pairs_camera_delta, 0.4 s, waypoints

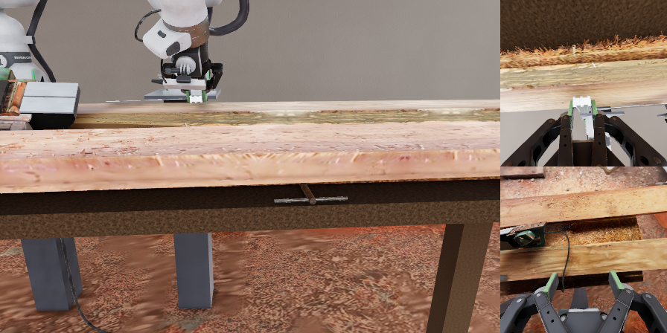R -868 -525 783, -1 98 -19, -100 -1 -2, 85. L -130 -174 855, -1 56 83, -100 1 -2, 29. Camera 217, 0 -95 -30

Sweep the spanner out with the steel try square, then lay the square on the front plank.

L: position x=+36 y=-80 z=-43 rotation rx=-17.9 ry=-1.9 rz=-2.7 grip=-29
